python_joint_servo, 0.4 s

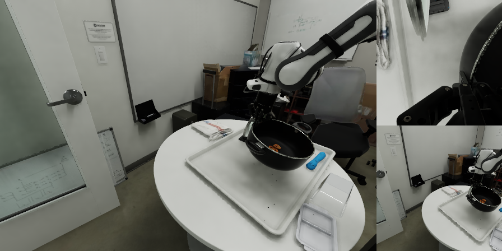R joints -21 51 10 -90 -13 147 -86, 712 -155 192, 15 -4 -99, -97 17 -15, 5. Camera 476 533 532, 62 -63 -47, -71 -70 -1
arm.servo_j([-0.370, 0.886, 0.176, -1.563, -0.220, 2.567, -1.493])
arm.gripper.move(0.005)

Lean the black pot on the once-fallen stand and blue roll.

arm.servo_j([-0.511, 0.702, 0.204, -1.815, -0.214, 2.729, -1.593])
arm.gripper.move(0.000)
